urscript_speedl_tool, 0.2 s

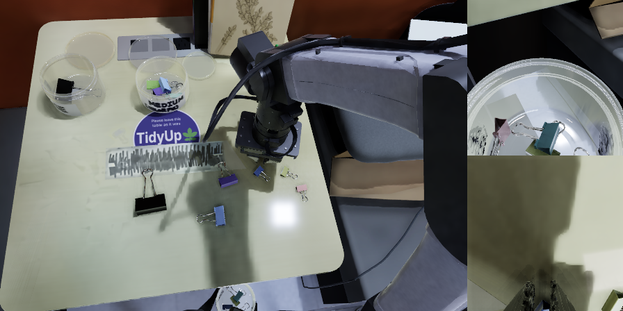R 91 549 256, 0 100 -2, 98 0 -18, 13. L 49 653 12, 33 38 86, 93 1 -36, 71. Camera 566, 6 90 42, 100 -7 0

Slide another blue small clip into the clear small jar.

speedl(in_tool([-0.014, -0.007, -0.045, 0.14, 0.15, 0.02]), a=5) # right
rq_move(221) # right
speedl(in_tool([0.000, 0.000, 0.000, 0.00, 0.00, 0.00]), a=5) # left
rq_move(79) # left
